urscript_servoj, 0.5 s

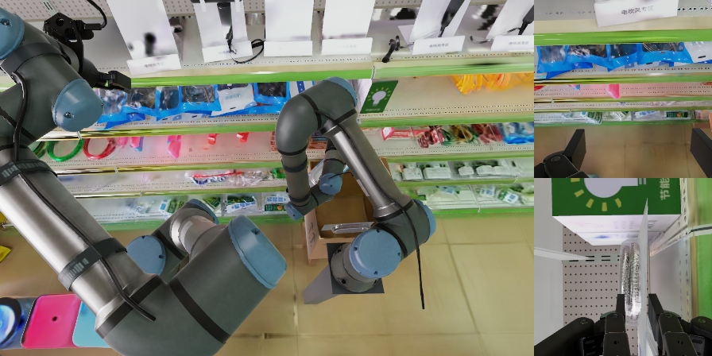R joints -56 -157 -130 107 41 89, 563 -326 68, 96 -27 0, 0 1 -100, 22. L joints -45 -53 -110 -84 70 41, 375 362 444, 51 2 -86, 0 -100 -2, 88. Camera -154 -33 953, 46 1 -89, -2 -100 -2
servoj([-0.9824, -2.7366, -2.2613, 1.8597, 0.7127, 1.5576]) # right
rq_move(192) # right
servoj([-0.7779, -0.9256, -1.9191, -1.4593, 1.2190, 0.7095]) # left
rq_move(0) # left

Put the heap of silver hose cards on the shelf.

servoj([-0.9848, -2.7786, -2.2240, 1.8711, 0.7080, 1.5453]) # right
rq_move(255) # right
